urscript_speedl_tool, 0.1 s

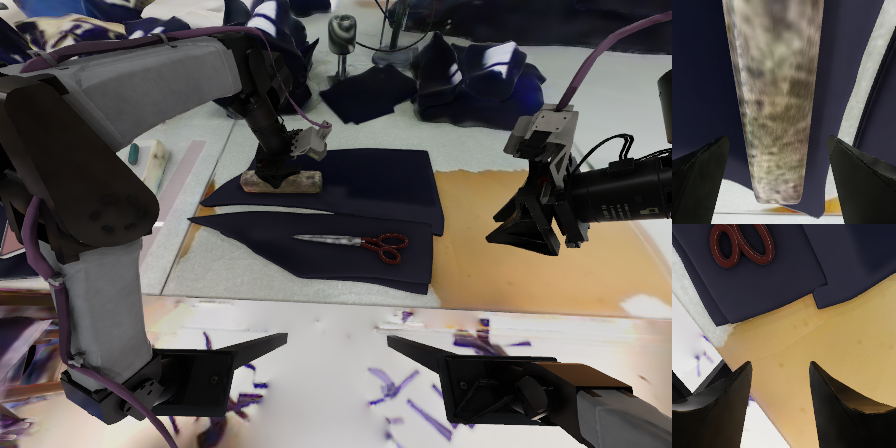R 257 273 131, -46 83 32, 59 2 81, 43. L -153 385 341, 18 98 0, -1 0 -100, 74. Camera 451, -1 90 44, 100 1 0

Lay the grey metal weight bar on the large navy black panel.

speedl(in_tool([0.000, 0.000, 0.000, 0.00, 0.00, 0.00]), a=5) # right
rq_move(127) # right
speedl(in_tool([0.013, 0.026, -0.116, 0.00, 0.00, 0.00]), a=5) # left
rq_move(38) # left
